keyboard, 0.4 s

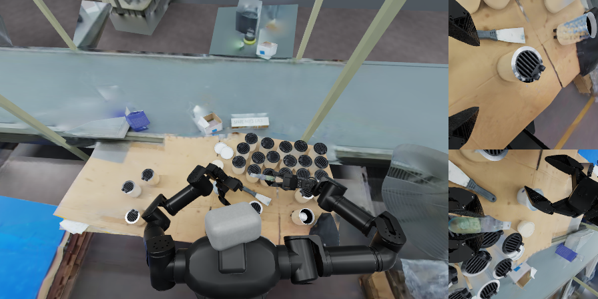R 208 1155 377, -71 61 37, 17 -36 92, 24. L 43 1214 277, 45 81 -37, -64 0 -77, 92. Camera 1345, -2 90 43, 100 2 0

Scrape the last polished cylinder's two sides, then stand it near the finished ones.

R> x24 L> d57 r9 s10 e10
